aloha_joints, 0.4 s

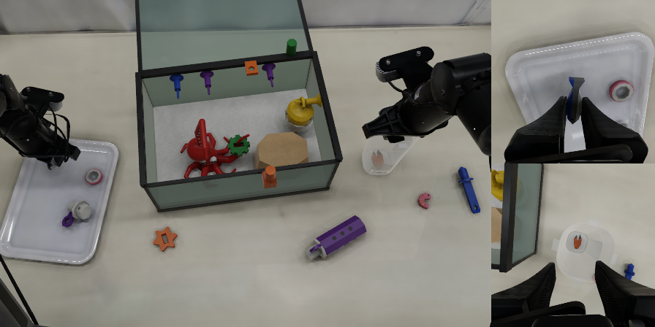R joints 8 92 -72 -2 60 -6, 352 -250 195, 24 2 -97, 26 -96 5, 45. L joints 15 121 -79 -3 54 35, 377 387 55, -2 -1 -100, -32 -95 2, 17. Camera 3 4 852, 40 1 -92, -2 -100 -1
[0.256, 2.108, -1.384, -0.053, 0.946, 0.606, 0.17, 0.136, 1.611, -1.255, -0.039, 1.039, -0.104, 0.45]

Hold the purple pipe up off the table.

[0.256, 2.108, -1.384, -0.053, 0.946, 0.606, 0.00, 0.295, 1.524, -1.143, -0.152, 1.059, -0.254, 0.52]
